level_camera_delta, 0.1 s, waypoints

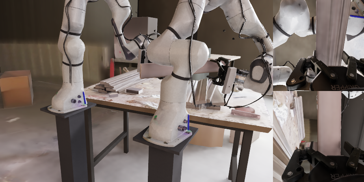R 406 196 1171, -67 -13 73, 6 -99 -12, 88. L 162 190 1076, 37 13 -92, -5 99 12, 75. Camera 425, 0 27 96, 100 -1 0

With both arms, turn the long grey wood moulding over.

R507498504498500499501 L500500500500501500459
